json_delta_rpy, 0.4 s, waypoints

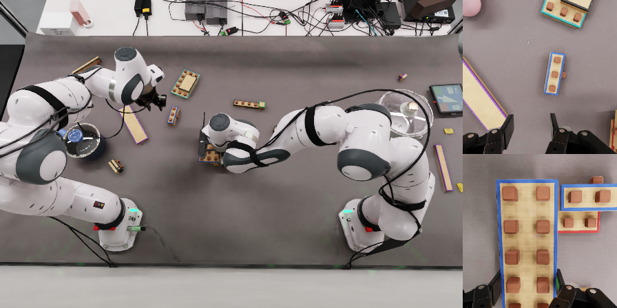R 253 77 62, 1 0 -100, 100 -3 1, 64. L 440 377 171, 0 0 -100, -2 -100 0, 49. Camera -154 26 1214, 34 1 -94, 1 -100 -1

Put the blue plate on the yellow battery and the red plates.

{"right": {"position": {"x": -2.8, "y": -1.5, "z": -13.5}, "rotation": {"roll": -0.4, "pitch": 0.0, "yaw": 0.4}, "grip": 0.26}, "left": {"position": {"x": -1.4, "y": -0.3, "z": 0.7}, "rotation": {"roll": 0.1, "pitch": 0.2, "yaw": 0.0}, "grip": 0.54}}
